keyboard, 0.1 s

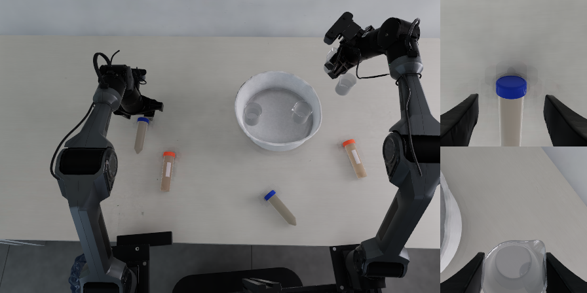R 298 761 541, -26 89 38, 66 -13 74, 52. L -254 892 441, 1 100 4, 100 0 -10, 61. Camera 959, -2 94 35, 100 2 0

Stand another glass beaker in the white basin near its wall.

R> a10 r9 w3 e4 j1 x10 L> x1
